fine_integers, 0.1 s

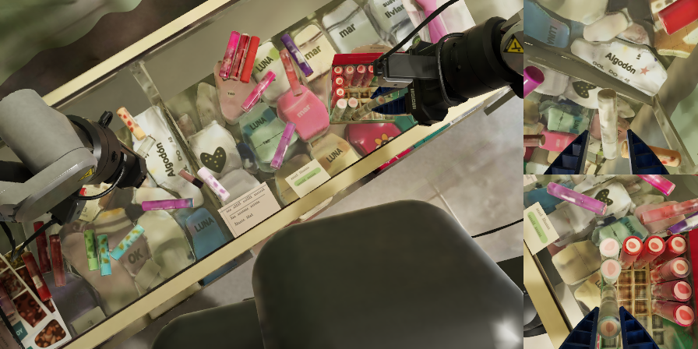R 339 -210 87, 10 53 -84, 98 -18 0, 16. L 349 211 44, 12 -13 -98, 72 69 0, 31. Camera 106 40 950, 18 -4 -98, -23 -97 0
33923,-21014,8746,-20907,-17354,-6103,1631,34850,21103,4399,11741,27376,-1086,3142

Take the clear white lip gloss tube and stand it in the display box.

33928,-21204,8038,-20923,-17381,-6067,0,35074,20803,3902,11627,27421,-1079,3222
